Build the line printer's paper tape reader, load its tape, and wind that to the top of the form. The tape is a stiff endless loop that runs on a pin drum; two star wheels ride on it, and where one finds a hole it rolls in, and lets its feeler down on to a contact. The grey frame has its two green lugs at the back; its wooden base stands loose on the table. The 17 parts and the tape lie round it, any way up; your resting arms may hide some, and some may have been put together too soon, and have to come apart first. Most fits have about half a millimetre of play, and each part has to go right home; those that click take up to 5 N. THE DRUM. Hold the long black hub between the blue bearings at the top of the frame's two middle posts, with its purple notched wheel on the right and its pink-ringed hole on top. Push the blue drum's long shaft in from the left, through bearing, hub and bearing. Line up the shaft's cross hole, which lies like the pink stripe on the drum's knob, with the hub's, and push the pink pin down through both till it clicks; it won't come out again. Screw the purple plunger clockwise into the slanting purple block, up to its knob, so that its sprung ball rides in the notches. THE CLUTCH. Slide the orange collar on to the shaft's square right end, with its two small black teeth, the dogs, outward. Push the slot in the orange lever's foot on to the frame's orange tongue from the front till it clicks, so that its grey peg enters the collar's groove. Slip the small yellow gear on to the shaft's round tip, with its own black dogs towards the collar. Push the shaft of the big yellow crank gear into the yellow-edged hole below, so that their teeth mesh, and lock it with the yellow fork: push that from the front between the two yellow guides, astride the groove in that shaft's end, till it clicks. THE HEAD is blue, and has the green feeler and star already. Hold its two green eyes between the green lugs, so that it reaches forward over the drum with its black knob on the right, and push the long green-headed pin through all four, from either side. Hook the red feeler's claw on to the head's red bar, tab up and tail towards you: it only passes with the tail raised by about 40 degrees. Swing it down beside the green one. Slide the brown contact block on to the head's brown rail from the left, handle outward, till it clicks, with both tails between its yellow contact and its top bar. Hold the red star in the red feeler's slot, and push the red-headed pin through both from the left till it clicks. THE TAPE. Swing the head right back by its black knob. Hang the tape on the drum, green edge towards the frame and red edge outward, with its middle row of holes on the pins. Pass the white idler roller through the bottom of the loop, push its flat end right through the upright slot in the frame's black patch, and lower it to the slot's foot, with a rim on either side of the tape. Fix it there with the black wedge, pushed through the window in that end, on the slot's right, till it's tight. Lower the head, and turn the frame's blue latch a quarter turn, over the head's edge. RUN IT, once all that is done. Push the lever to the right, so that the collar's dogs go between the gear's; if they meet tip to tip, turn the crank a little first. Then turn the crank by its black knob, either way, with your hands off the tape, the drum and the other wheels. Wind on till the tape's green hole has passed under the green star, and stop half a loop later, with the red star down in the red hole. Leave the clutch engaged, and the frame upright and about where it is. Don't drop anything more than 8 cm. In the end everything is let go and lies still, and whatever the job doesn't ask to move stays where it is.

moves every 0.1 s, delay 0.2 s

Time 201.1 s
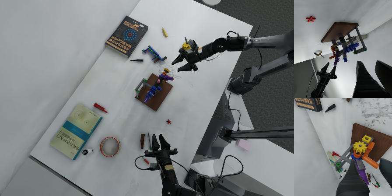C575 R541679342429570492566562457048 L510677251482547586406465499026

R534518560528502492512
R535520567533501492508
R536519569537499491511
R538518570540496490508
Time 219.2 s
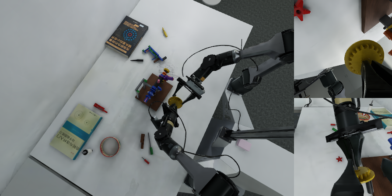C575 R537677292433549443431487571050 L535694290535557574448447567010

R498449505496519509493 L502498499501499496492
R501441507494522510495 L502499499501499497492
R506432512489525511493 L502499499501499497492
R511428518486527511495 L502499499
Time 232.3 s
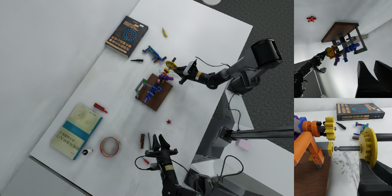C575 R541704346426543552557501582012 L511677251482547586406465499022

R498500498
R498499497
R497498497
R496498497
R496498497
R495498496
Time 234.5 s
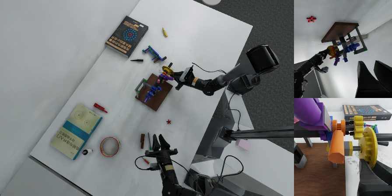C575 R535704337425541552557500582012 L510677251482547586406465499022

R495500494
R496500495
R496500495
R496500495
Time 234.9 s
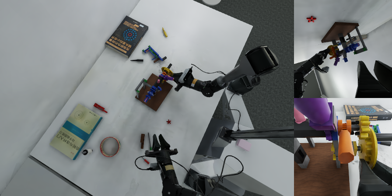C575 R534704336425541552557500582012 L510677251482547586406465499022

R496500495
R496500495
R496500495
R496500495
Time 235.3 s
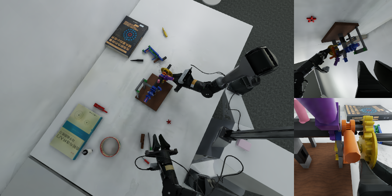C575 R533704335425541552557500582012 L510677251482547586406465499022

R497500495
R497500495
R497500496
R497500496
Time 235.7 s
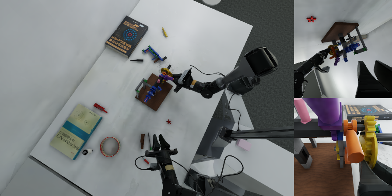C575 R533704335426541553558500582012 L510677251482547586406465499022

R496500496
R496500496
R497500496
R497500496
R497500496
R499499498
R501499500500500500490
R501499500500500500515
R500499500500500500515
R501499500500500500511
R502500501
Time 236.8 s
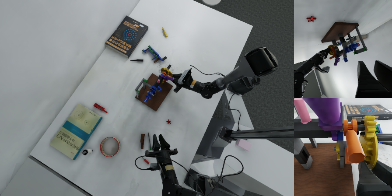C575 R532703334425540553558500582025 L510677251482547586406465499022

R503501502
R503501503
R507500500
R510498498
R515496494
R518492493
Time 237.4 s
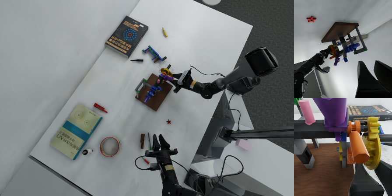C575 R533704333425541552557500582026 L510677251482547586406465499022

R520490492
R521488492
R522486491
R523485490
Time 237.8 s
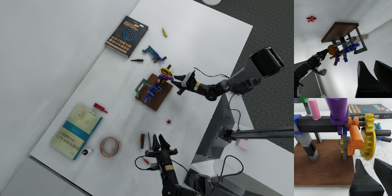C575 R538702329425542551556500583026 L510677251482547586406465499022

R528483493498503501500
R533481496496505500500
R518485523491510500500
R501491549488514500500
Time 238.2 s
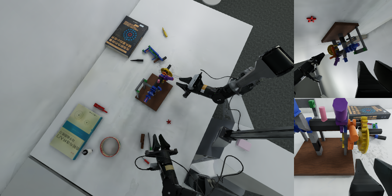C575 R546696325425543551558504581026 L510677251482547586406465499022

R491494565488517501500
R488492566490517503500
R489488561495516504506
R492487559497515504506
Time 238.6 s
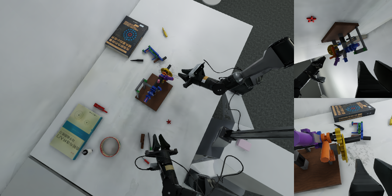C575 R545694342435548559572512569026 L510677251482547586406465499022

R496488563500516503505
R498490567501518502500
R498500572503517499500
R498508575504516497500
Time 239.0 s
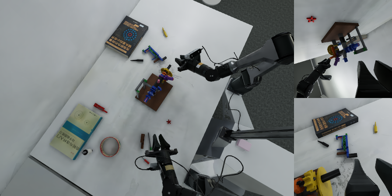C575 R543689366448546572585517551032 L510677251482547586406465499022

R494527570504511492500
R489540563505507489500
R486545554504503489500
R484542549503501491500
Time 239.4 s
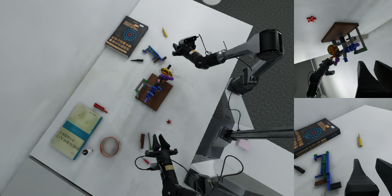C575 R542696387461546580592510539032 L510677251482547586406465499022

R485532542502499495500
R486524537
R490517528
R492512522
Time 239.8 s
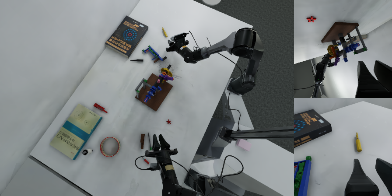C575 R537708401465547581592500539032 L510677251482547586406465499022

R496507512
R498504506
R500502503
R500502502
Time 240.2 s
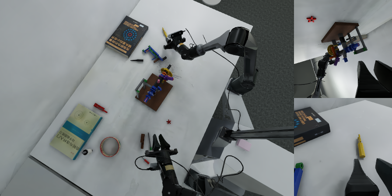C575 R536711406465546581592500540032 L510677251482547586406465499022

R500502502
R500502502
R500501502
hold
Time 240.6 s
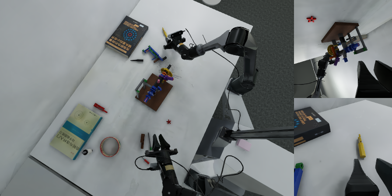C575 R535711406465547581592501540032 L510677251482547586406465499022

hold
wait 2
R498502507
R495505515
R494507521500501500500
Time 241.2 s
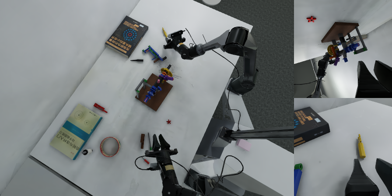C575 R535712408465547581592501539032 L510677251482547586406465499022

R494508521
R496506515501501499500
R496505511
R496504510
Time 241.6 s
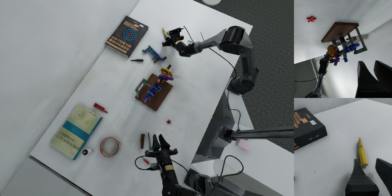C575 R533714414466547582593502538032 L510677251482547586406465499022

R496504510
R497504509
R498503506
R497503506
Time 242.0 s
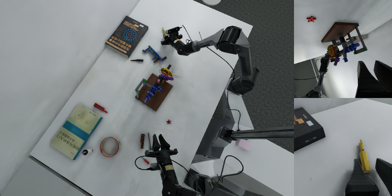C575 R532716417466546582593502537032 L510677251482547586406465499022

R497503506
R497503507
R498502504
R499500502
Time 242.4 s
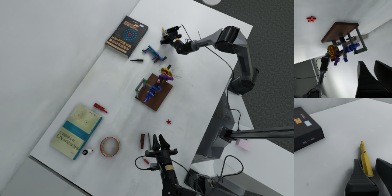C575 R531717419466547582593502537032 L510677251482547586406465499022

R500499500500500499472
R500500500500500499472
R500499500500500499485
R500499500500500499494
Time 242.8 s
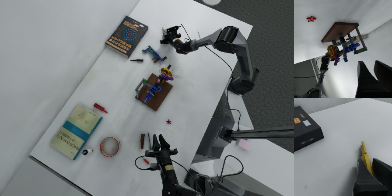C575 R531717419466547582593502538012 L510677251482547586406465499022

R500500500500500500494
R501500500500500500494
hold
hold
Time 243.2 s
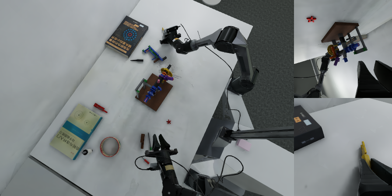C575 R531717419466547581592501538012 L510677251482547586406465499022

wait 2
R501490500
R501481500
R496468498501499501490
R491459497501499503490
R476451490503496506490
R463445485504493510490
R452440476505489513490
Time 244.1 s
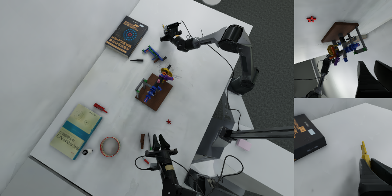C575 R528705419464544582592504539012 L510677251482547586406465499022

R448437471505488514490
R449435467505487515490
R449433464506487515490
R454435456505487515490
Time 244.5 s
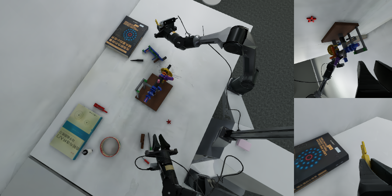C575 R512687411449534579586514550012 L510677251482547586406465499022

R458437450504487515490
R465443440503486514490
R470447435502486513490
R478453428501486511490
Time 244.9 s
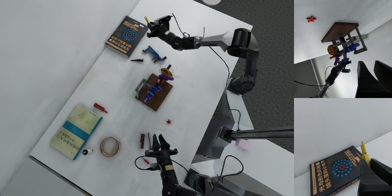C575 R501672398436524573577523560012 L510677251482547586406465499022

R484459424500486510490
R493467422499487509490
R500472421498488508490
R508477421498488507490
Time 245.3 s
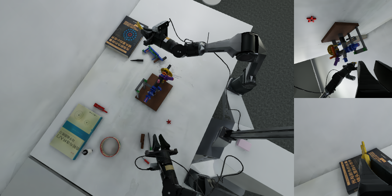C575 R494659371422517560562533571012 L510677251482547586406465499022

R514480421498488506490
R521486423497488506490
R526489424497488505490
R533493427496488505490
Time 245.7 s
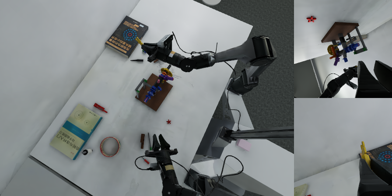C575 R497655348414515549551538577012 L510677251482547586406465499022

R538496429496488504490
R543501434496488503490
R547505437497488502490
R551515444497489499490
